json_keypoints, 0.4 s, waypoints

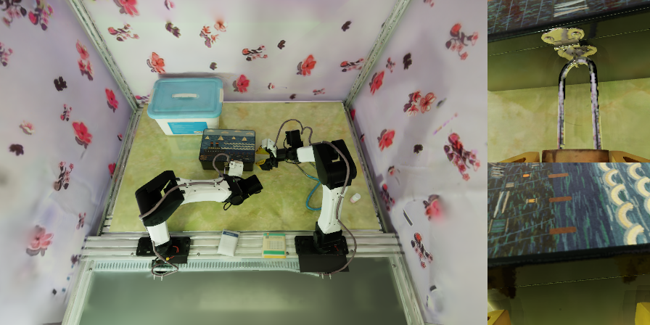R 374 -72 52, 9 93 -37, 99 -10 -1, 55. L 267 63 74, 74 23 -63, 0 -94 -35, 29. Camera -165 -3 950, 50 -1 -87, -1 -100 0
{"right": {"points": [363.6, -182.7, 95.8, 336.5, -67.9, 52.2, 411.5, -75.3, 51.1]}, "left": {"points": [178.6, 35.3, 149.5, 267.3, 39.8, 65.1, 267.5, 85.9, 82.1]}}

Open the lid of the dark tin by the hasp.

{"right": {"points": [358.1, -168.0, 98.7, 322.2, -53.7, 60.3, 397.9, -55.7, 58.4]}, "left": {"points": [170.8, 35.6, 150.4, 257.7, 21.4, 66.5, 270.3, 54.4, 83.1]}}
